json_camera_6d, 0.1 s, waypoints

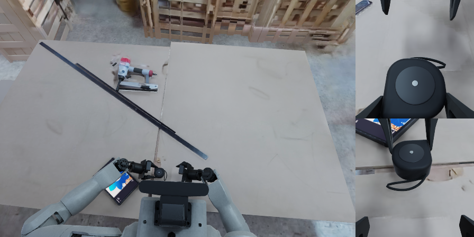R -6 327 1198, -84 13 54, 17 -86 47, 89. L -132 319 1217, 84 31 44, -8 88 -48, 58. Camera 1310, 0 -49 -87
{"right": {"position": [-0.006, 0.327, 1.198], "rotation": [-0.522, -0.488, -0.699, 0.172, -0.863, 0.474], "gripper": 0.089}, "left": {"position": [-0.132, 0.319, 1.217], "rotation": [0.537, -0.367, -0.759, -0.076, 0.875, -0.477], "gripper": 0.058}}

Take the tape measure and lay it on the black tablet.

{"right": {"position": [0.014, 0.327, 1.189], "rotation": [-0.514, -0.505, -0.693, 0.177, -0.853, 0.491], "gripper": 0.090}, "left": {"position": [-0.159, 0.333, 1.211], "rotation": [0.543, -0.410, -0.733, -0.005, 0.871, -0.491], "gripper": 0.016}}
